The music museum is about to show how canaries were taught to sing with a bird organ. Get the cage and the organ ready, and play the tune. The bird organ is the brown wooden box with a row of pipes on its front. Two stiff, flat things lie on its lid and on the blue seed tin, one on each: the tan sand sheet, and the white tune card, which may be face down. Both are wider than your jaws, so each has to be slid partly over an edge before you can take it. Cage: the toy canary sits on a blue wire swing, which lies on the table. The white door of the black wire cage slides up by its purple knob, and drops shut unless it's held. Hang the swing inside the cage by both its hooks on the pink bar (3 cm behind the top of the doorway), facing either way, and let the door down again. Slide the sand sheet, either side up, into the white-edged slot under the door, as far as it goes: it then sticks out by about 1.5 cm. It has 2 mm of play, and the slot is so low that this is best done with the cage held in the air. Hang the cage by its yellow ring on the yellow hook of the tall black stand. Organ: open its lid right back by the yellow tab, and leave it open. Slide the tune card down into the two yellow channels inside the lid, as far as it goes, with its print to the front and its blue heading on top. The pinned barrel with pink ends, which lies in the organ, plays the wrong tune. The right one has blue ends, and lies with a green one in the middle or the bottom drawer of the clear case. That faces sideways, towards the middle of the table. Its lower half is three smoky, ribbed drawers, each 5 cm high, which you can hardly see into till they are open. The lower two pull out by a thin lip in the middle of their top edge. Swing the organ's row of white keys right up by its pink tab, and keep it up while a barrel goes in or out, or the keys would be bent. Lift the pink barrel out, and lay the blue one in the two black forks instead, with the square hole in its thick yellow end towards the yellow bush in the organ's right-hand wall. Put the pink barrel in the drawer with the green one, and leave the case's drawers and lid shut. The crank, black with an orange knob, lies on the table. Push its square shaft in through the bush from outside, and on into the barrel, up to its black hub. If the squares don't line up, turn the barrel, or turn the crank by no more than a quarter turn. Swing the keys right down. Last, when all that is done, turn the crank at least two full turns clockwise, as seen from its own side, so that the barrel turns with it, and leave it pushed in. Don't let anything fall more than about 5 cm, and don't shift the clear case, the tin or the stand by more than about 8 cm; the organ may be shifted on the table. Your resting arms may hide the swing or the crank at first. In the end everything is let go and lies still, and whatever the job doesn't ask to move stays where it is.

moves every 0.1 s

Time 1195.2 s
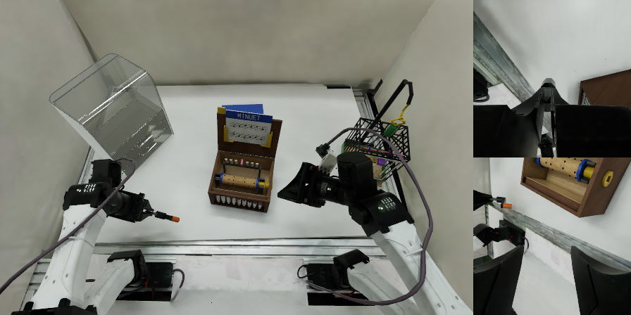C560 R533667320433558547570570513056 L434690315502597523527478594008

L532482503514500499493
L532482506514500500493
L541473510518504498493
L545466516521504497493
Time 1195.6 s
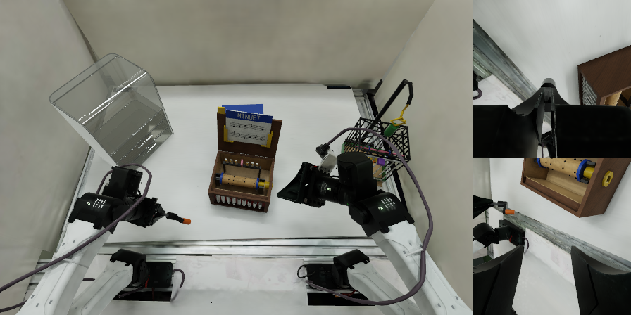C560 R533667320433558547570570513056 L444687313503594533537468587008

L549464520522505496493
L549462523522505494493
L547460527522503493493
L548462528521504493493
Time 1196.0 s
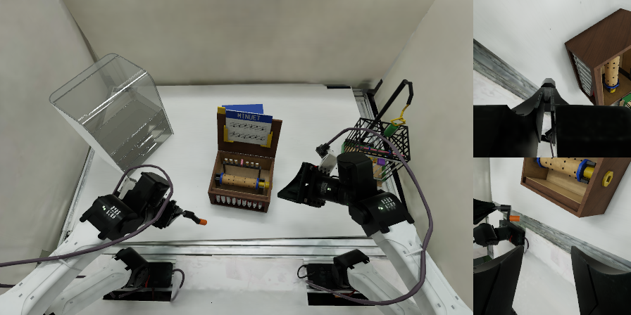C560 R533667320433558547570570513056 L458683314508589544549458576008

L550462528520506492493
L552461528520507491493
L539463525517504491493
L541462525517505491493
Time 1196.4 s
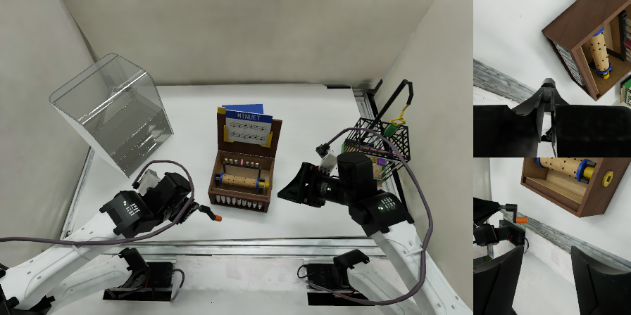C560 R533667320433558547570570513056 L469680318513585552557451566008

L543460525518507492493
L549460525519510493493
L554460525519513493493
L555459526520513492493
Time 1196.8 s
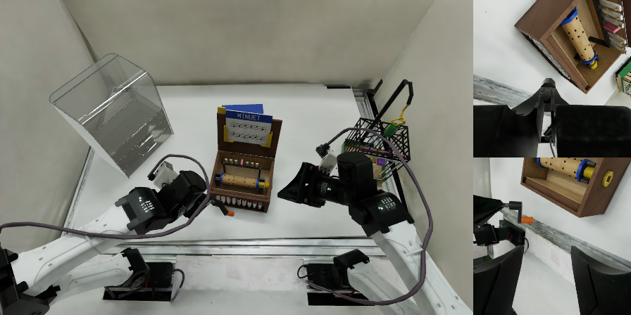C560 R533667320433558547570570513056 L480678321519580558563445555008

L557456527520513492493
L545459522517509491493
L546458522517509491493
L544458521517509491493
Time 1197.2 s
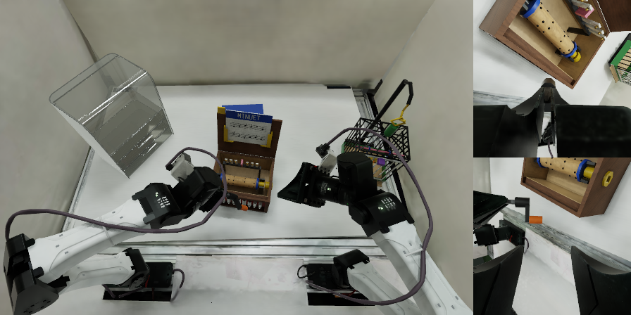C560 R533667320433558547570570513056 L491675325526574562568440542008

L546458521517510492493
L543460519515509492493
L538461517514507491493
L534463514512506491493
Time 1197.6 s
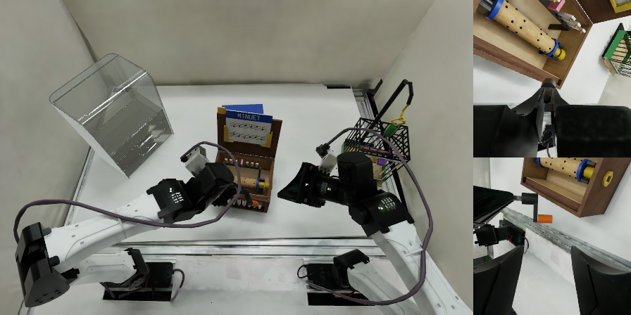C560 R533667320433558547570570513056 L499673329531569565572438532008

L531464513511505491493
L529465511510504491493
L527466511509504491493
L526466510508504491493
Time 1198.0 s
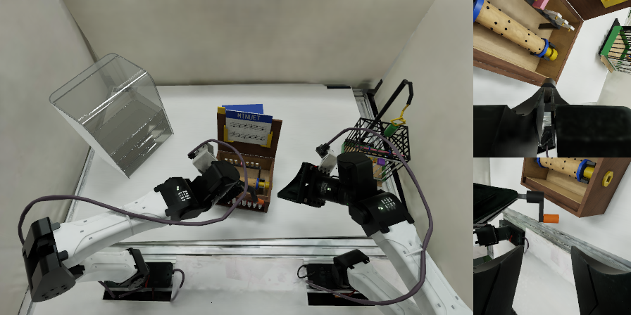C560 R533667320433558547570570513056 L503673330534567566573437527008

L525466510508503491493
L525466509508504491493
L524467507507503491493
L521468506507503491493
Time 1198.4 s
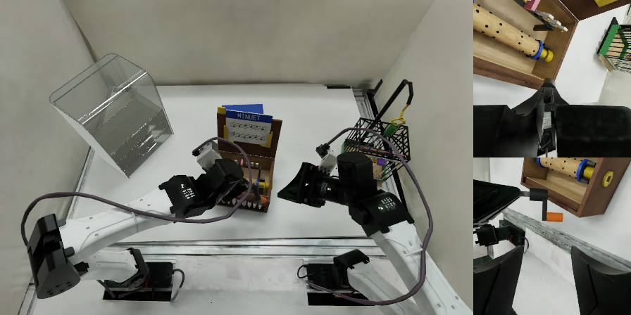C560 R533667320433558547570570513056 L506672331534567566574437524008

L519468505506502490493
L517468505506502490493
L517468505506502490493
L516469505506502490493
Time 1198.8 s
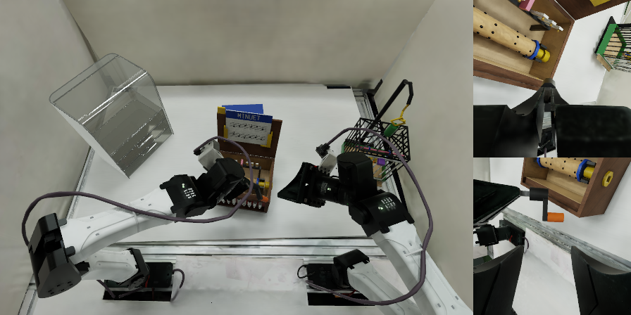C560 R533667320433558547570570513056 L507670332536565567573436523008

L515471504505501491493
L511480502504501494493
L505489500502501497493
L501497499
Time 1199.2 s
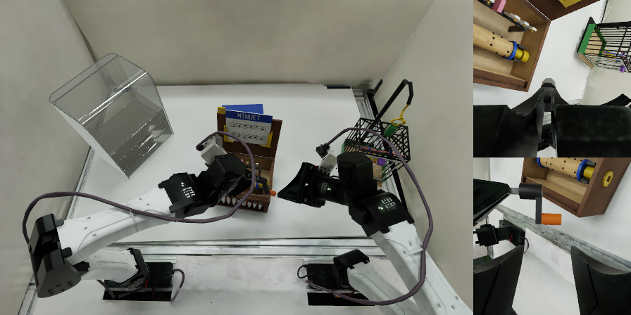C560 R533667320433558547570570513056 L511664333541559569569430519008

L498501500
L498501499
L498501499
L498501499
L498501500
L498501499
L498501499
L498501499
L498501499
L498501500
L498502500
L499502500
L499502500
R492506506500501501500 L499502500
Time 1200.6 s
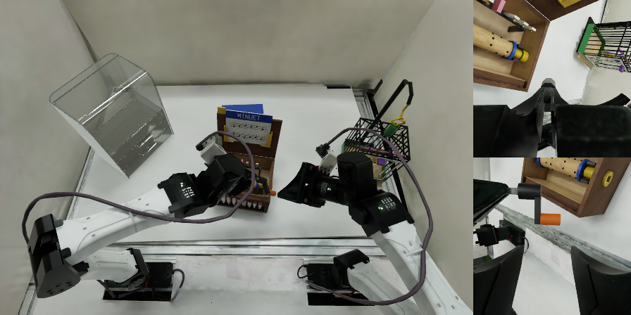C560 R533667319433558547570570513056 L511664333541559569569430519008

R484512511500502501500 L499502500
R484512512
R484516516499505501500
R487517519499506501500
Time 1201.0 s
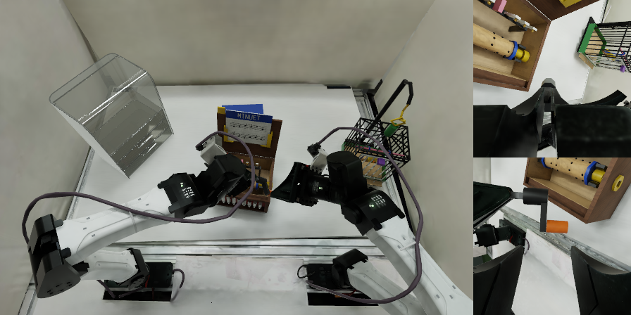C560 R528669321432558545570570515056 L511664332541560569569430519008

R488516517499506502500
R489514515500505502500
R491513512500505501500
R493511510499504501500
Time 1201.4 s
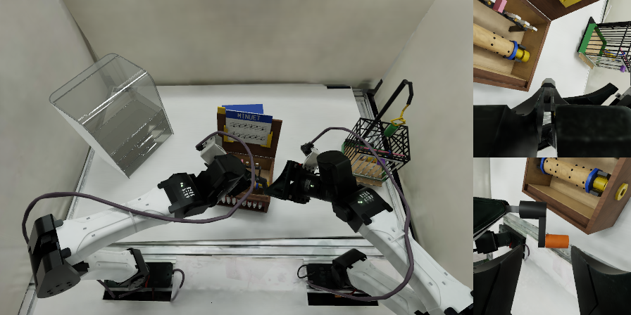C560 R524672324432557546569571514056 L511664332541560569569430519008

R494512509499503500500
R495513508498503500500
R495514507498503500500
R496514505498503500500
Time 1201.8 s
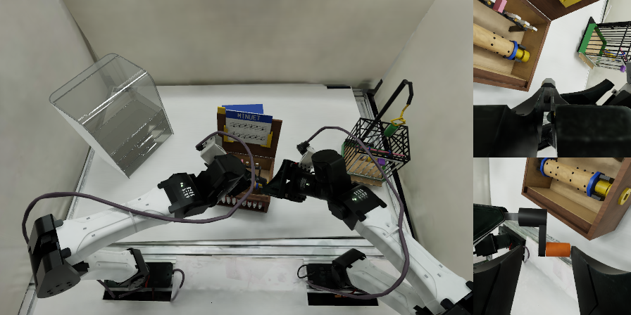C560 R523673325432558546569571514056 L511664332541560569569430519008

R498512504498503500500
R500511502498503500500
R500510502498503500500
R501510502498503500500
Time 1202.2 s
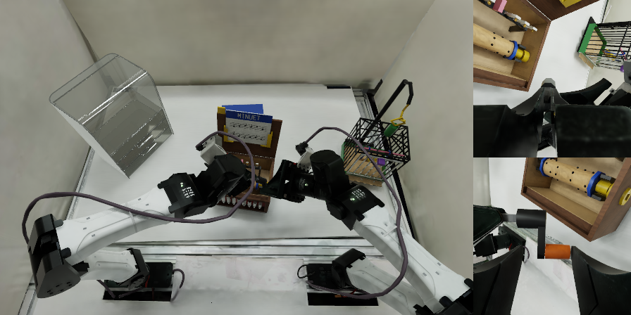C560 R522674325432558546569571514056 L511664332541560569569430519008

R501510502498503500460
R501509502498503500460
R500508502498502500460
R497503501499501502466
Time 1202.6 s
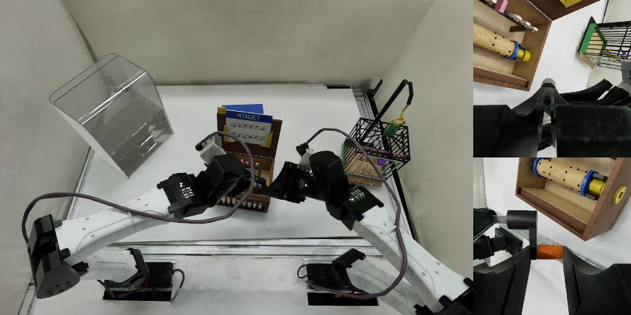C560 R523675325434559546571569512035 L510664332541560569569431519007

R498503501499501502466
R498503501499501502466
R499502501 L502500500
L503500500
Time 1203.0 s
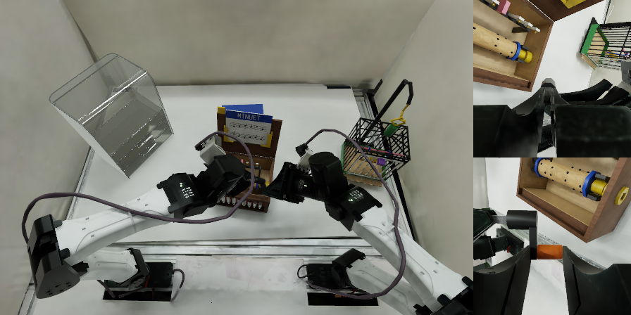C560 R522676326433558546570571512035 L510664332540560569570431519007

R500500500 L503499500
R500498500499500501490 L503499500
L503499501
L503499501
L503499501
L503499501
R499498499 L503499500
R499498499 L502499501
R499498499 L502499501
R499498499 L502499501
R499498499 L502499500
R499498499 L502498500
R499498499 L502498500
R499498499 L502498500
R499498499 L502498500
R499500499 L501498501500499499531
R500503499500500499490 L500498503501499499531
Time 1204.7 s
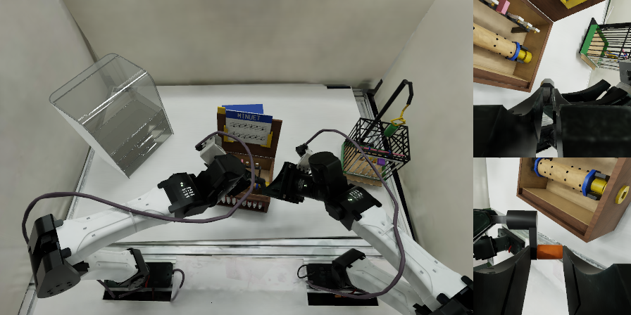C560 R522676325432558545569572510035 L511664333542559569568429519023

R500504499 L498500502501498501527
R503505503502501497490 L489508500500498507500
R506509503502502495490 L479503489499498509500
R508511502502502493490 L471495479499498510500
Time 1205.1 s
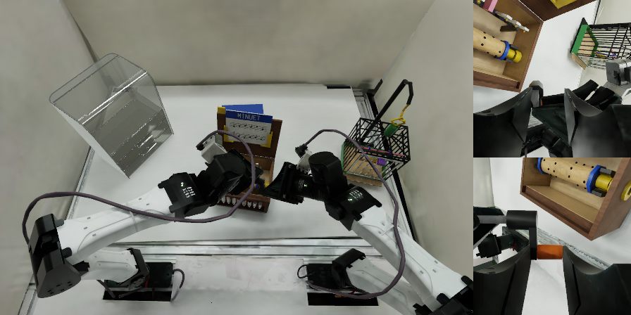C560 R521676325432558544568573509035 L512662333544557569565427520037

R508511503502502493490 L471496479499498510500
R519507505503505485490 L468500485503502518500
R530503507503509478490 L468508496506504526500
R539498511505512472490 L468518508509505533500
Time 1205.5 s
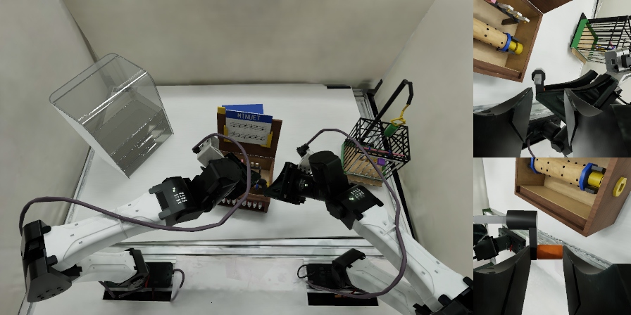C560 R524675325437562546572569505035 L510660329544557569568428517037

R543494514507513469490 L468519515510505537500
R546505512506513467490 L472518521512506537500
R548515510505512466490 L474517522513506537500
R551529506504511465490 L472516522513506537500
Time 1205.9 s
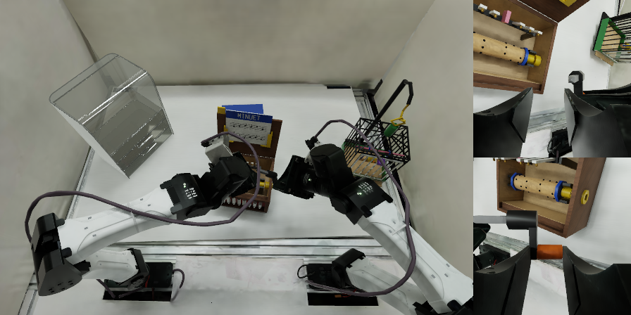C560 R532673328455571554584554499035 L509665332536560572583444505037

R554537503503510464490 L471514522513506536500
R544530502503508470490 L474507518511504529500
R544532504505508471490 L474505519511504529500
R545533506506508471490 L474505520511504530500
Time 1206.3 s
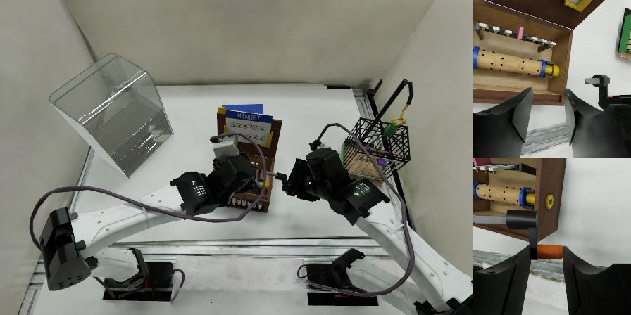C560 R540679329474577558592537492035 L508670336530559575592460495037

R548541507507508469490 L473511520511504533500
R547542507507508469490 L470516519510504535500
R542537508508506473490 L470515515508504532500
R539535506507506474490 L474510513507503528500
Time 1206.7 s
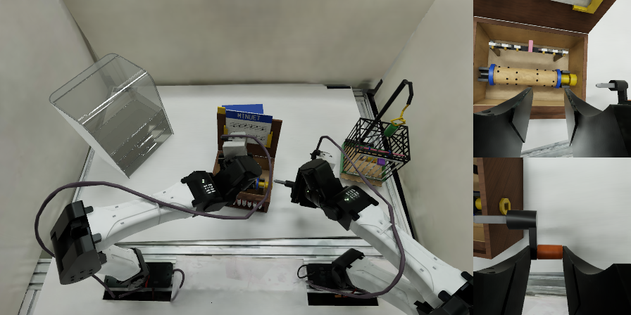C560 R549691329492580559597520487035 L506674340523558578597478487037

R536532506506506476490 L477507511506503524500
R534531504505506476490 L479506510505502522500
R531526503504505478490 L480505509504502520500
R521517503504503482490 L480503507503500518500
